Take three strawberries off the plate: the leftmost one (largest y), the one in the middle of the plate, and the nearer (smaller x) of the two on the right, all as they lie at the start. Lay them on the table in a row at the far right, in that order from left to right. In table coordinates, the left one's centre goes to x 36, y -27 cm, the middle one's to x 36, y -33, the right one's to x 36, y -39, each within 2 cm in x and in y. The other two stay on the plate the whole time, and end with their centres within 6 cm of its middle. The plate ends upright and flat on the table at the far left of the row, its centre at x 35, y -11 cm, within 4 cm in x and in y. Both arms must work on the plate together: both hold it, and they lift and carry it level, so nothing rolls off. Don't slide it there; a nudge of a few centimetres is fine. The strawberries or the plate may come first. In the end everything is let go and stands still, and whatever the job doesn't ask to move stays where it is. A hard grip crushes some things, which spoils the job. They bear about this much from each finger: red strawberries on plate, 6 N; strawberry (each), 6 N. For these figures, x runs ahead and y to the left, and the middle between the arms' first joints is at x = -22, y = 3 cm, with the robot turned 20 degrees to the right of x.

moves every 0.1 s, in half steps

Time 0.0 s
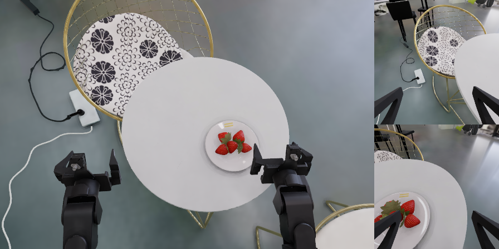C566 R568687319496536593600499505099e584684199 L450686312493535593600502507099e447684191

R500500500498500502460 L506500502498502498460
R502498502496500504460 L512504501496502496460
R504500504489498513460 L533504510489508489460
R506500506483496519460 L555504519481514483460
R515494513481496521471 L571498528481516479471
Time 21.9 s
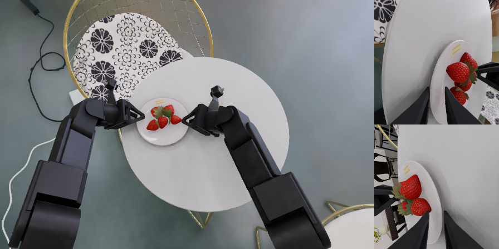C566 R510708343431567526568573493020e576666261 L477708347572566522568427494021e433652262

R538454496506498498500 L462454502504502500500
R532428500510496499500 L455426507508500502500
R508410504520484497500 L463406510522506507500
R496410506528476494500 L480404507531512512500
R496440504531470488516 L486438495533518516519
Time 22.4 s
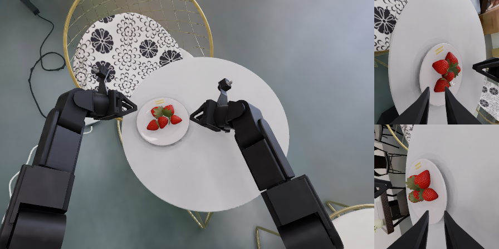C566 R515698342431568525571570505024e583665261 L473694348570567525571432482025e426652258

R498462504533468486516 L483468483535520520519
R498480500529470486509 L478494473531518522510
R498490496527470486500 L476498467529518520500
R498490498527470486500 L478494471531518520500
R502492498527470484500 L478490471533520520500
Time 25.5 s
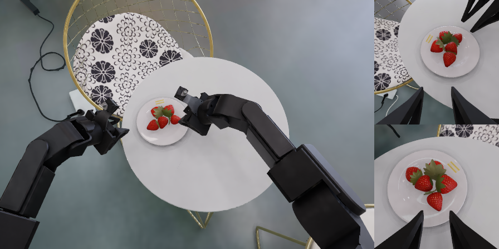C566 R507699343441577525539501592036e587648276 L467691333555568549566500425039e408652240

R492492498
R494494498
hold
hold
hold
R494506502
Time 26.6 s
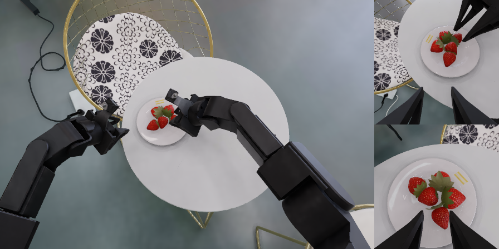C566 R500703343439575524537500593036e581648277 L467691333555568549566500425039e408652240

R501532510
R506526508
R508520506
R508516504
R510510505
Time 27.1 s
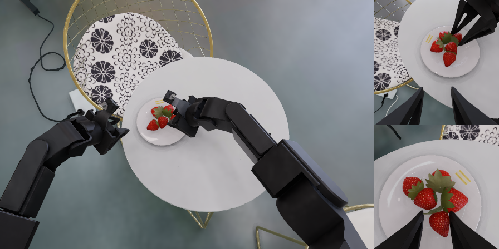C566 R499706344439576524538501593036e578647278 L467691333555568549566500425039e408652240

R508508502
R508508502500502498494
R508508502500502498494
R506500500500502498488
R506492500500502498492
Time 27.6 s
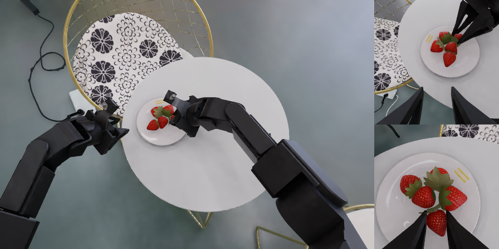C566 R500706345441577525538500592024e578647278 L467691333555568549566500425039e408652240

R504460500
R502428502
R506422506
R518434509
R521462511
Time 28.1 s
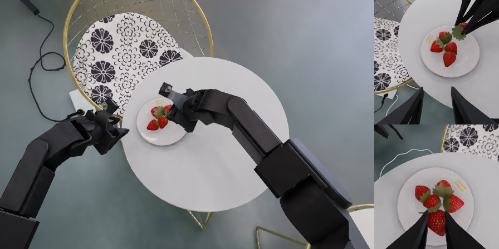C566 R498694343441577523537501593022e580647278 L467691333555568549566500425039e408652240

R517480511
R518492509
R518494509
R518494507
R516496507
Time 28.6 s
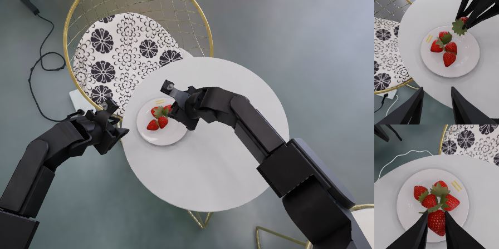C566 R499693344441577525538500593022e581647278 L467691333555568549566500425039e408652240

R510498505
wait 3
R508500504500502500500
R512500507500506500500
R537500524502518502500
R554502533502528504500
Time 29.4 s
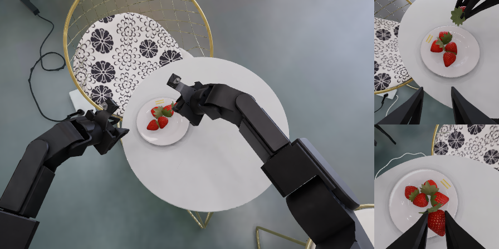C566 R504691349442575532547499588022e584647277 L467691333555568549566500425039e408652240

R568508536502532502500
R566514530502530500500
R545510521502522500500
R543506522502522502500
R550506531502528502500
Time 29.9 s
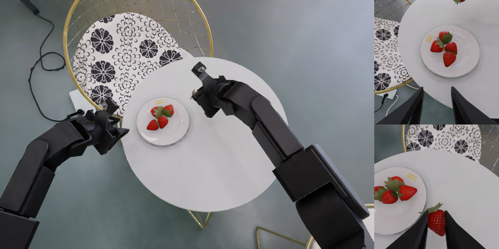C566 R518691358451573547568499573022e589649274 L467691333555568549566500425039e408652240

R549510525500522502500
R553510525502522502500
R560514532502530500500
R553518523500524500500
R553518523498524500500
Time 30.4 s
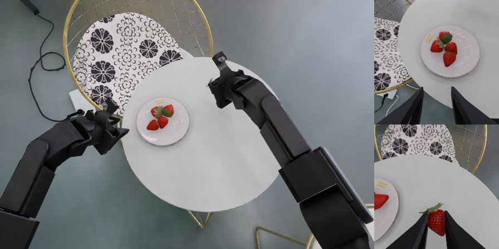C566 R530689367460570560582498557022e591650272 L467691333555568549566500425039e408652240

R562518530498530500500
R553520525498524500500
R553522525500524500500
R562520534500530500500e486508499
R549520525498524502500
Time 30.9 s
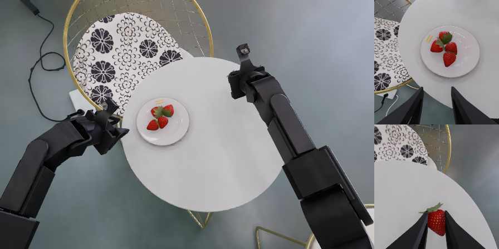C566 R545690375475568569593497537022e592651272 L467691333555568549566500425039e408652240

R525542519498520506500 L508500502500502500500
R509562517498518504500 L518502505
R500572506494512502500 L545508517500506500500
R490570499494504500500 L571512524500510500500
R486552497 L573508524500510496500
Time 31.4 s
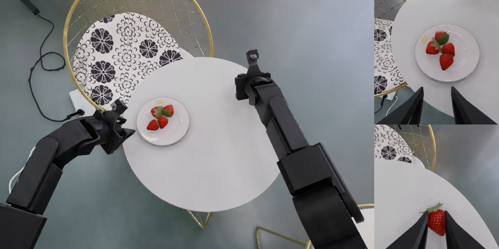C566 R554702379483567573597500523022e588651273 L473694334556569546563501422039e411653243

R480544495494498500500 L567510524500508496500
R476536497 L547528525498504500500
R478530495 L539528520
R476522493 L535520514
R474512495 L518510509
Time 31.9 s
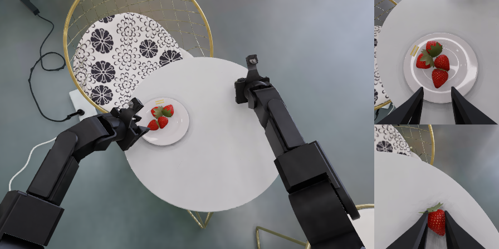C566 R555707379484567572598500522022e585650275 L480698337557569544561500421039e417654249

R474510495 L512504509
R472508494498496498524 L516498507
R472508494498496498524 L516498507
R478494493500496500514 L516498507
R492482492 L516498507
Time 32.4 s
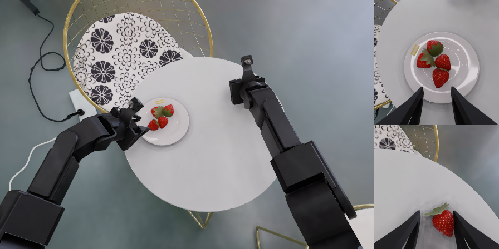C566 R550707378482568571597500524045e584651274 L480698337557569544561500421039e417654249

R503458490 L514500507
R513456487 L510500503
R525460489
R526464494
R520470493
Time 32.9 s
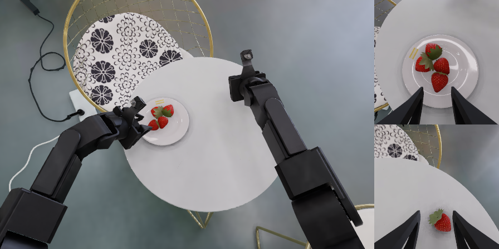C566 R549698376482568571597500525045e588653272 L482698338558569544561500421039e418654250

R520478493
R524484493
R526486494
R524486493
R522488493
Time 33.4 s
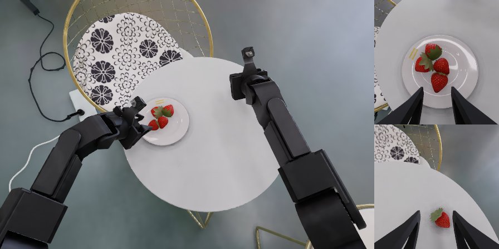C566 R549694375481568571597500525045e590654270 L482698338558569544561500420039e418654250

R522488493
R522494495
R524500495
R524502497
R524502497
R524502497
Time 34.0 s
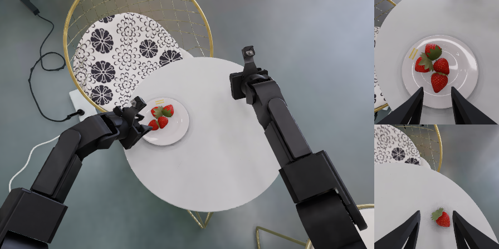C566 R549692375481567571597500526045e590654270 L482698338558569544561500420039e418654250

R524502497
R520504497
R508502498
hold
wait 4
L504506502
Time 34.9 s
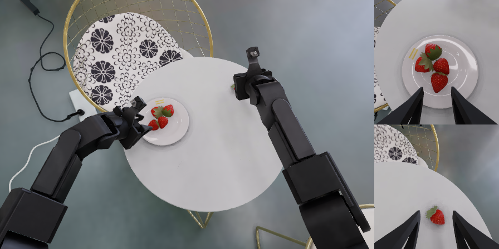C566 R552693374482567572597499524045e592654269 L482699338558569544561500421039e419654250

L510510505
L522522507
L527530510
L524534509
L516532509
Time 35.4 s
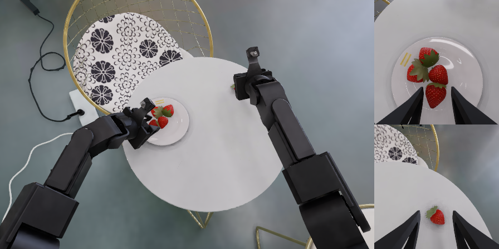C566 R552693374482567572597499524045e592654269 L487704340558568544560500420039e423655253

L504528506
L502520506
L502512502
L502506502
hold
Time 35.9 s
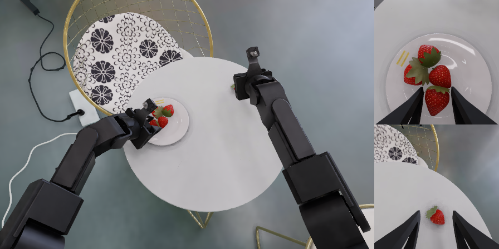C566 R552693374482567572597499524045e592654269 L488707341558569544561500420039e425655255

L500502500
L500502500500500500494
L500502500500500500494
L500494500500500500489
L500484500500500500492
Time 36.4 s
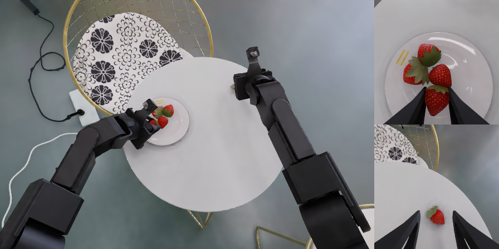C566 R552693374482567572597499524045e592654269 L488708341557569544561500421029e425655255

L502452500
L504422500
L500414506508502496500
L486426507508500498500
L476454505
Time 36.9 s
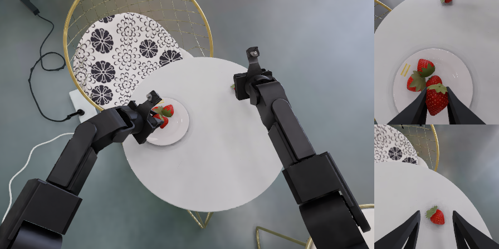C566 R552693374482568572597499524045e592654269 L491696341558570542559499419025e424654255

L480476503
L482488501
L482490501
L482490501
L482490501
L484494501
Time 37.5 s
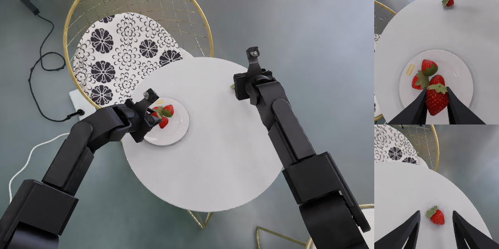C566 R552693374482568572597499524045e592654269 L490694341558569543559500420025e423653254

L492496500
hold
hold
hold
hold
L506502504500498500500
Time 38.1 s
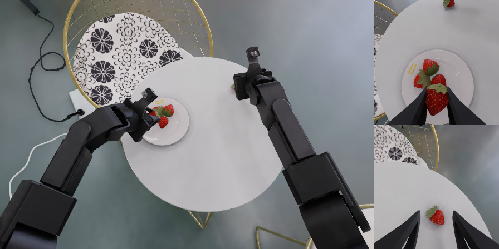C566 R552693374482568572597499524045e592654269 L489693341558569544560501420025e423653254

L513500511500496498500
L541502522500490498500
L564504536502486496500
L584502529502492494500
L584502531500492496500
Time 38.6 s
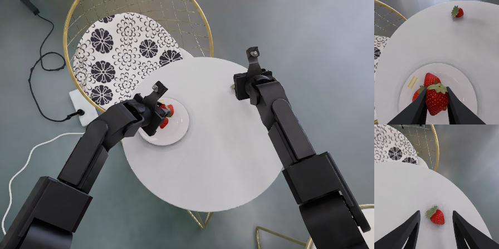C566 R552693374482568572597499524045e592654269 L495693347555567551568501426025e429655257

L572504538502488498500
L578506543502486496500
L567506524500494496500
L569508522498494498500
L562510534500486500500
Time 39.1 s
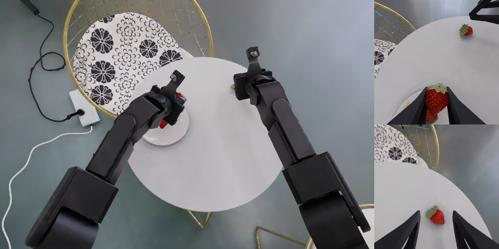C566 R552693374482568572597499524045e592654269 L507693357548564560578501437025e442656263

L584506537500488498500
L577504518500496498500
L569514520500494500500
L560530530500488500500
L572534528498490500500
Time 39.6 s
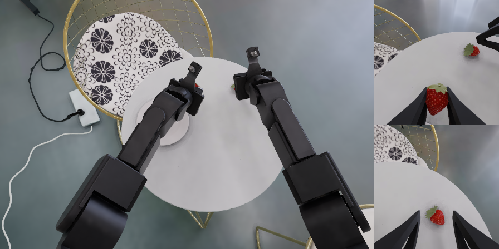C566 R552693374482568572597499524045e592654269 L520694366543560568585500447025e457653269

L571546514498494500500
L552566509
L520582499494498506500
L504578492492498508500
L511554489494502506500
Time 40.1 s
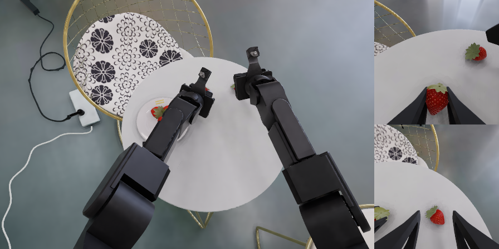C566 R552693374482568572597499524045e592654269 L526704369541559570587499450025e469647274

L517534489496504506500
L525512491
L525506491
L525504491
L525502491
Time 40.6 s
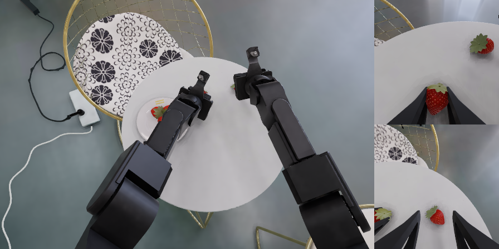C566 R552693374482568572597499524045e592654269 L525709369540560569587499451025e471645275

L527500492500504502522
L527500492500504502522
L523488489500504500513
L507478490
L496442492
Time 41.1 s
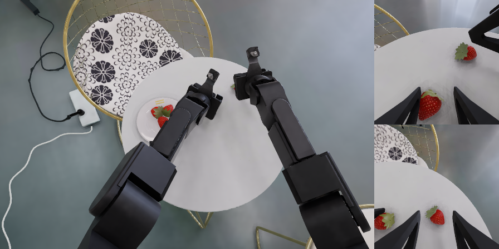C566 R552693374482568572597499524045e592654269 L531704367541562567585500448046e471647274

L471438486
L465438490506498498500
R498500498 L465440486506498498500
L465446476e437524474
R486500491498500500495 L442470467502496496500e426530464
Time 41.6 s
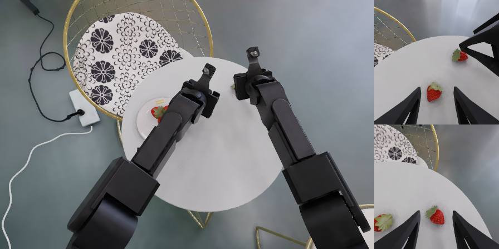C566 R552693374483568572597499524045e592654269 L527692363541561568586499449046e460654268

R473500482498500500495 L418492461
R461500478500498500495 L422504457500494500500
R440502466498496500500 L428502456500494500500
R422502459498494500500 L432492458500496498500
R398498454498492504500 L422490459
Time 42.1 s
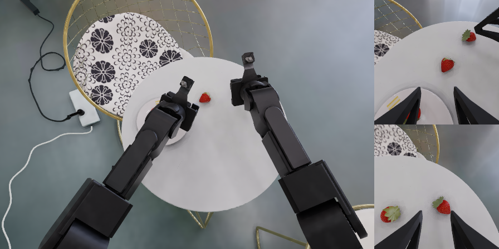C566 R547693368486570570598498521039e591658266 L510692352538562568587501451046e445661258

R414498465498492504500 L437494472
R420494467500492502500 L440498470500494500500
R424496462 L440494462500494500500
R403500450498492502500 L425496454500494500500
R412500461498492504500 L434502468
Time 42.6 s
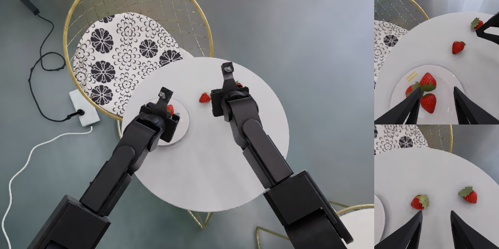C566 R534693360485572568597499523039e585662263 L497692344535563569589501454046e434665248

R420494465500494504500 L438498468
R424494460498496502500 L440492460500496498500
R405500448496492502500 L421498453498494502500
R416498461498492504500 L436502466498494502500
R422494463500494504500e455518487 L442494469e464504456
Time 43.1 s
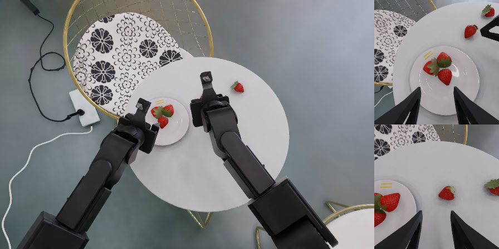C566 R522693352485573566597498524039e578665262 L485693337533564569590501456046e424665239

R426494460498496502500 L442490461500496498500
R405500446496494506500 L421498451498494502500
R422494461500494504500 L436500466
R428494464498494504500 L440494468500496502500
R430496460 L442490461500496500500
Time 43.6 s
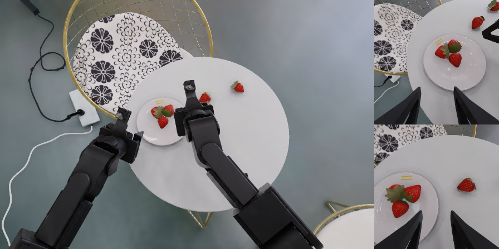C566 R511693345486575565597498523039e571668259 L473692329531565570591500459046e417665230

R417498453498494502500 L429498452
R422498459498492504500 L440498464500496502500
R443498477500494504500 L453492473
R461502486e481494509 L465490476500498500500
R461506486e483492511 L459496474
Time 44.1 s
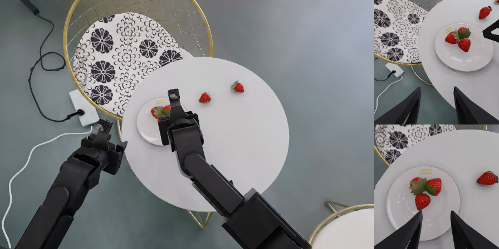C566 R502694339484576564597500524039e565669258 L464693323530565570592500461046e410664222

R465506488498496498500 L463496478
R476500497 L469494480
R470498496 L473494482500498502500
R466496494 L475494485
R468500496 L479496485
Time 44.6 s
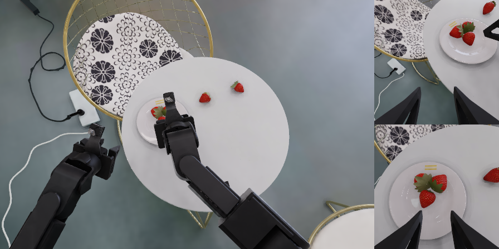C566 R499697338484577562597500525039e564668259 L459693320529566570592500462046e407662218

R472504502e489490513 L479494489
R476508503e491488516 L481494489
R482502503 L483494489
R488500499 L487494489
R488500497 L486494491
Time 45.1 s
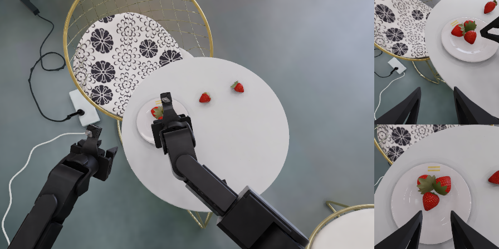C566 R497698338484576563597500526039e564667260 L458693319528566570593500462046e406662217

R488500497 L488494493
R486498499 L486496493
R486498497 L488494493
R488498499 L490496493
R488496499 L496498496
R488496499
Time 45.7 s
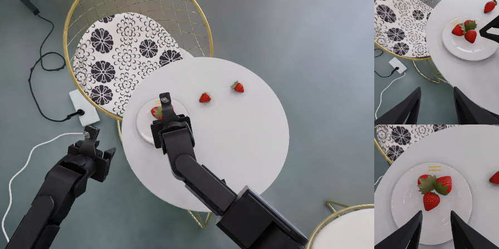C566 R497698338484576562597499526039e563667261 L457692318528566570593501462046e405661216

R492496498
hold
hold
hold
R496506502
R494512506
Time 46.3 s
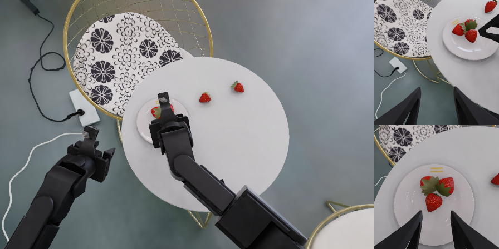C566 R496698338483576563596500526039e563667261 L456692318528566570593501462046e405661216

R491526512
R491534520
R495538520
R501538520e491486518
R505530516e497486518
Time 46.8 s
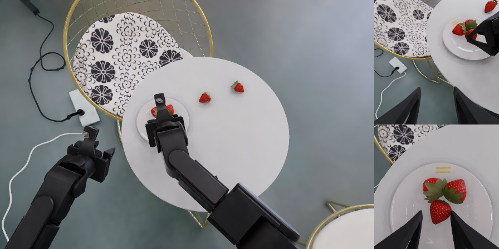C566 R492705342482576562596501527039e559665263 L456692318528566570593501462046e405661216

R509520515
R506516506
R502512502
R498504500
hold
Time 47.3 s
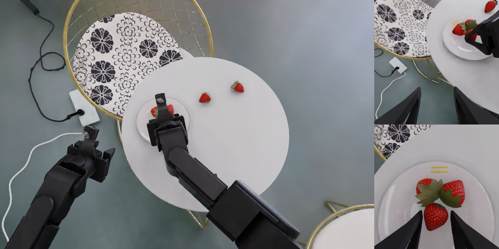C566 R493708343483576562597500526039e558664264 L456692318528566570593501462046e405661216

R500500502500500500494e505490512
R500500502500500500494e507490512
R510490507502498496489
R514490505500502500492
R514462505
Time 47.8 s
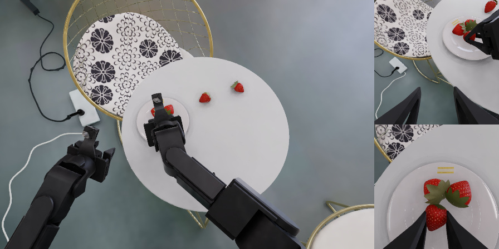C566 R491707342483577561596500527025e558663266 L456692318528566570593501462046e405661216

R512432505
R509420513
R505428510
R506464504
R508490502e517488513
